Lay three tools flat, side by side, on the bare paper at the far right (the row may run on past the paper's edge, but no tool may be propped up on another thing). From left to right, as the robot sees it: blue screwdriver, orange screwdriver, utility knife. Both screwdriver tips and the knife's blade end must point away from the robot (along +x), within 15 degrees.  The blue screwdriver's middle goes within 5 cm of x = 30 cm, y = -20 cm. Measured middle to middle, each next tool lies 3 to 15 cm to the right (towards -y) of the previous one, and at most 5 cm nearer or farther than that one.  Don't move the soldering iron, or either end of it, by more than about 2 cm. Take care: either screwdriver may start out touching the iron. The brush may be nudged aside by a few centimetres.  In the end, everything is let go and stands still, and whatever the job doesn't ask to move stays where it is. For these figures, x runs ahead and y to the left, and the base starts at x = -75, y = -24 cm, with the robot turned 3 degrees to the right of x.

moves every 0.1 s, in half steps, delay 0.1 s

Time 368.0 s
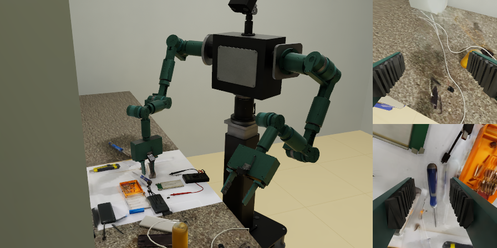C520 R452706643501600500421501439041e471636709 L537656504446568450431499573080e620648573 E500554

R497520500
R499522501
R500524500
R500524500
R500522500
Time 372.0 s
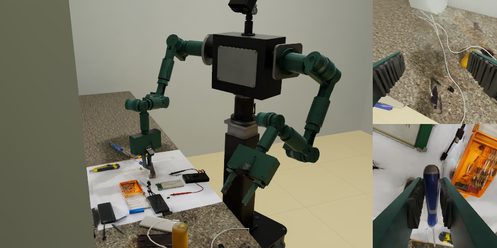C520 R451698644502600500426501432019e466635710 L537656504446568450431499573080e620648573 E500554

R477508501499470501490e475496506
R475510503501464501490e470494508
R469510506501460501490e465492511
R463510507499456501490e462492514
R461512509499454501490e459492517
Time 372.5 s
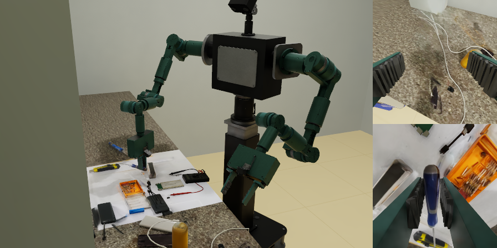C520 R444700644501600500451500413019e459633712 L537656504446568450431499573080e620648573 E500554

R458514512500452500490e458488515
R456512514501452501490e458486515
R454510517501454501490e458486515
R454510520500456500490e459486517
R455510521500460500490e461486518
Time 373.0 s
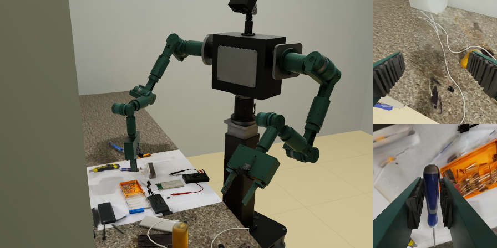C520 R433704648501600499496499400019e448631716 L537656504446568450431499573080e620648573 E500554

R457510519501462499490e464484515
R458508518501464499490e466482512
R462504519500470500490e469486515
R466504518501474501490e475488515
R473502513501478501490e482490510
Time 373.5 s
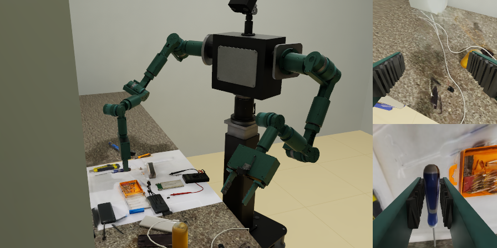C520 R422707653501600500530500405019e439627720 L537656504446568450431499573080e620648573 E500554

R479500510500486500490e486494509
R487500507500492500490e490496507
R496500502e496498504
hold
hold
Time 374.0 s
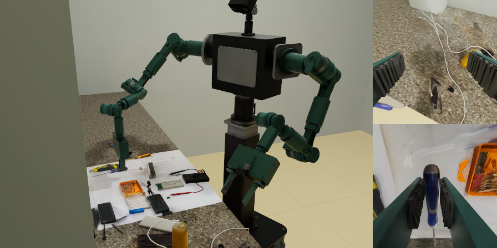C520 R419707655501600500539500408019e437626721 L537656504446568450431499573080e620648573 E500554

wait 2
R500506500
R500512500
R499514499
R499514499499502499490
R500518500
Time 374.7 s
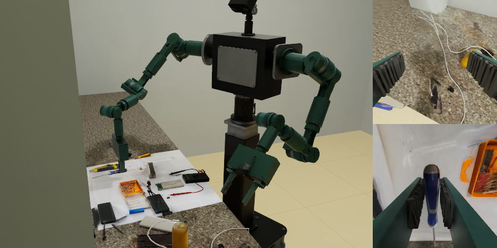C520 R418709655501600500539500408019e437626721 L537656504446568450431499573080e620648573 E500554

R501524499
R503524500
R500522500
R500518500
R501514499
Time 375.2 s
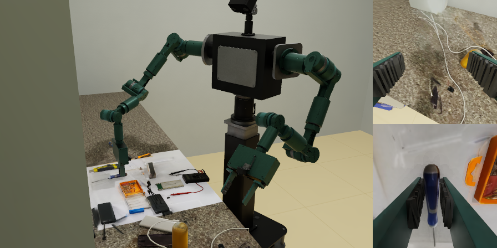C520 R418715655501600500538499408019e438626720 L537656504446568450431499573080e620648573 E500554

R501510499
R500506500
R500502500500500500517
R500500500500500500517
R500500500500500500514
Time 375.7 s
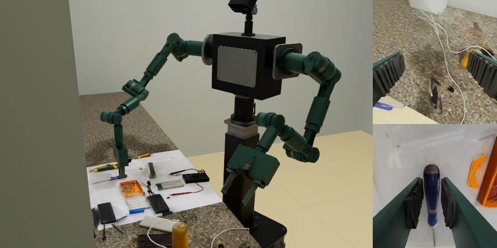C520 R418717655501600499538499407027e439626719 L537656504446568450431499573080e620648573 E500554

hold
hold
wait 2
R500488500
R500478500
R500478500
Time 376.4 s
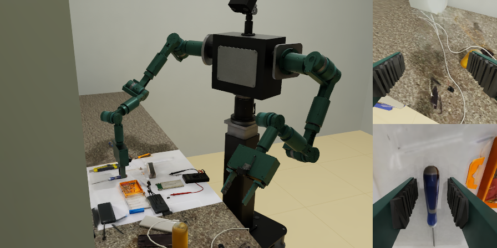C520 R418716654501600499538499408035e439626720 L537656504446568450431499573080e620648573 E500554

R500478500
R500476500
R499476501
R500476500500500500506
R500476500500500500506
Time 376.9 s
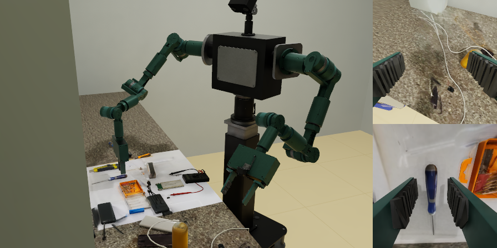C520 R418710655501600500538499408037e437626721 L537656504446568450431499573080e620648573 E500554

R500476500
R500478500
R499476499
R499476499
R500486500
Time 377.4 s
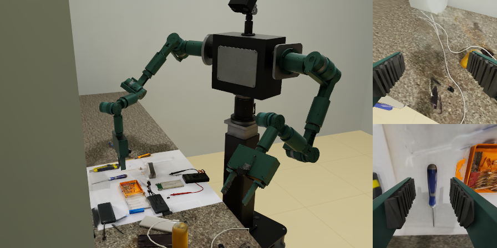C520 R418704655502600500538499408041e436625722 L537656504446568450431499573080e620648573 E500554

R500496500
hold
hold
R494498500500500503500e497498503
R480494503499500510500e489498512
R465486508498500520500e479496525
